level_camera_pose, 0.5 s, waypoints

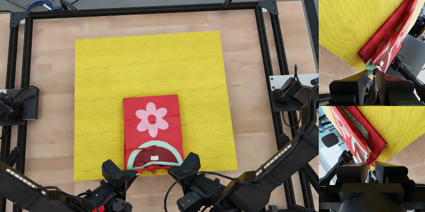R 30 694 -34, -78 50 37, 21 77 -60, 12. L -74 695 -41, 70 50 51, 10 -78 62, 12. Camera 812, -1 98 22, 100 1 0
R508673242422550537521577440012 L481674240570550551510422562012

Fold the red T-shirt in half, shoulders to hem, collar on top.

R508673241421551536522577439032 L481673239570550551510423562032
